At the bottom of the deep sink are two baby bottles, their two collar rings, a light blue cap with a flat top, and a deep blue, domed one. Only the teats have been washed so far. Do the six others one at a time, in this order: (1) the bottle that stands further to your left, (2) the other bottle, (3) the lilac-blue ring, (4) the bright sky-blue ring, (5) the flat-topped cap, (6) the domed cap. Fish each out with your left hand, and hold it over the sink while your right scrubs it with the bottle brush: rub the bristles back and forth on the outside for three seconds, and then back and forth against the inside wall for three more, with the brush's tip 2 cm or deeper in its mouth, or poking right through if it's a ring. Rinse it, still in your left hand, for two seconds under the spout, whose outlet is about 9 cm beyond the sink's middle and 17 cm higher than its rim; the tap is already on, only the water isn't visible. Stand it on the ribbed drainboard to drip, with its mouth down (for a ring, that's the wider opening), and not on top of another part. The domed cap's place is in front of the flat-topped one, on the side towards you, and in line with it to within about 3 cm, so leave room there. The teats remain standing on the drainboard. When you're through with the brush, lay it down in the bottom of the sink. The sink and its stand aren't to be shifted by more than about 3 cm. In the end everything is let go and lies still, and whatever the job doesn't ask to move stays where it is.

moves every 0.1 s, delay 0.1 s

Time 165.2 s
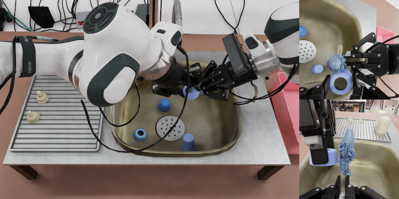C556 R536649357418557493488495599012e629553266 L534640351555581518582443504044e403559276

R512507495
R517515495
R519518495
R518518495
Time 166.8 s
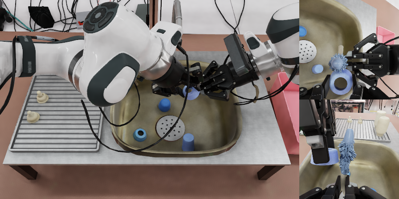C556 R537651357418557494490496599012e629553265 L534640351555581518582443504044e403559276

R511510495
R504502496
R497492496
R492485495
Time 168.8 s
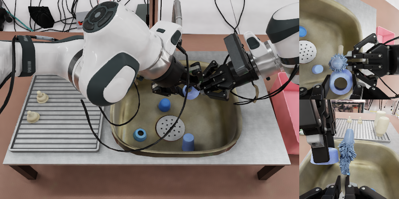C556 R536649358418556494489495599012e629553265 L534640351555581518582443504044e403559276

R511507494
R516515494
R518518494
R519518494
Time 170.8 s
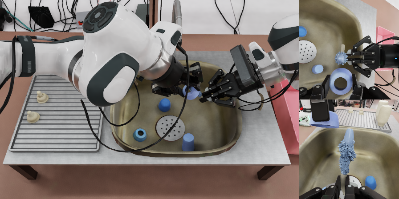C556 R546664358419558494486492599012e628555270 L534640351555581518582443504044e403559276

R509501474504498500490
R508495477504499500490
R506492482503499500490
R505493485
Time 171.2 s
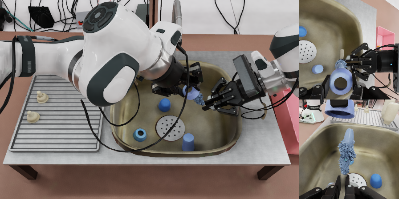C556 R547665354418557493485490598012e629554269 L534640351555581518582443504044e403559276

R504495488
R504496489
R504497489
R504497489
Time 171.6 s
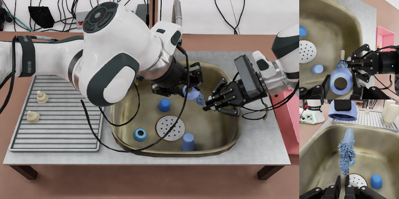C556 R547665353418557493484490598012e630554267 L534640351555581518582443504044e403559276

R504497490
R503497493
R502498497
hold
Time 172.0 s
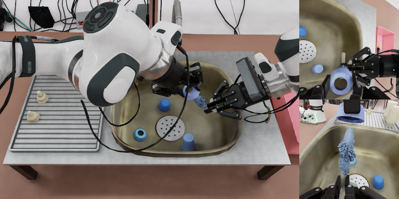C556 R548664350418557493484488598012e631553265 L534640351555581518582443504044e403559276

R501501502
R501503503
R500503503
R500503503
R499503502
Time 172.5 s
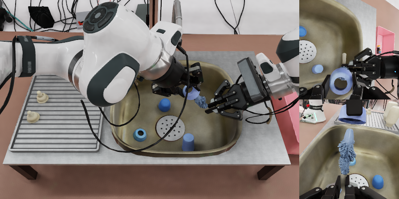C556 R548663350419558494484488598012e631553264 L534640351555581518582443504044e403559276

R499503502
R499503502
R499503502
R496500501500501500490
R493496501
R488487500
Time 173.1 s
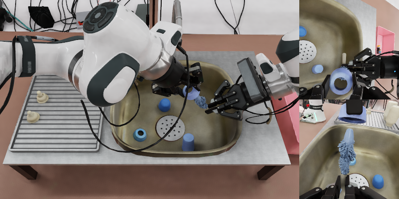C556 R548664350419558494484488598012e631553264 L534640351555581518582443504044e403559276

R483479500
R481473497497504501490
R481469492494506500490
R485470487491509500490
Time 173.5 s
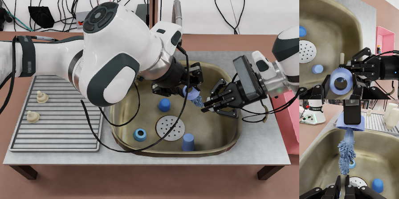C556 R544661350419558494485489598012e631553263 L534640351555581518582443504044e403559276

R489473483489510499490
R495480485491508499490
R500488487495505500490
R504496490497503500490
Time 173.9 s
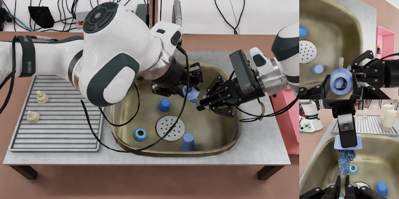C556 R540655348418557495492497600012e632552260 L534640351555581518582443504044e403559276

R507501491
R506501492
R506499493
R503494496
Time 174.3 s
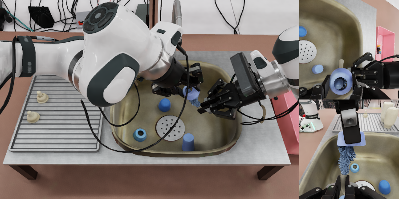C556 R541657346419558494492499600012e633552259 L534640351555581518582443504044e403559276

R500489497
R498486499
R496483500
R496483500
R496485499
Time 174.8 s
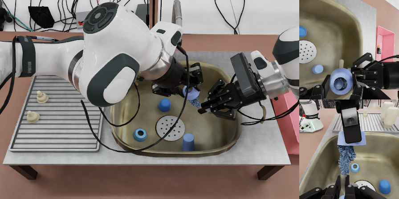C556 R541656346419558495492499600012e633552259 L534640351555581518582443504044e403559276

R499491496
R502495494
R504498494
R505500493
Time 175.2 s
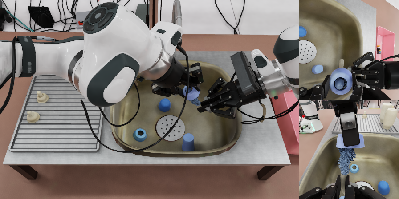C556 R541656346418558495493499600012e633552259 L534640351555581518582443504044e403559276

R504498495
R502495496
R499490498
R497486500
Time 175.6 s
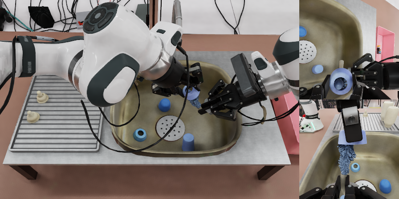C556 R541657346419558494493500600012e633552259 L534640351555581518582443504044e403559276

R496485500
R495483500
R497487498
R499491496
R502495495
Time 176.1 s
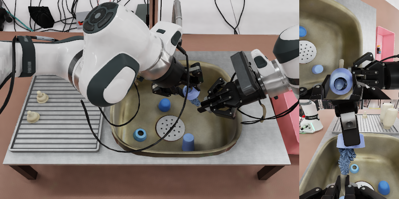C556 R541655346418558495493499600012e633552258 L534640351555581518582443504044e403559276

R504499494
R505499494
R505499495
R502494497
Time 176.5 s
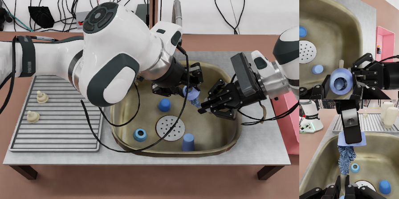C556 R541657346419558494493499600012e633552258 L534640351555581518582443504044e403559276

R499490498
R497487499
R495484500
R496485500
R497486499
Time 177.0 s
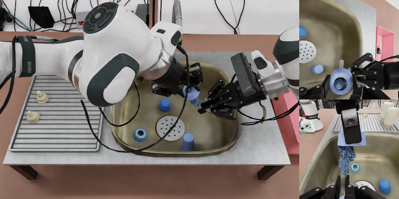C556 R541656346419558495493499600012e633552258 L534640351555581518582443504044e403559276

R500492497
R503496495
R504498494
R506500494
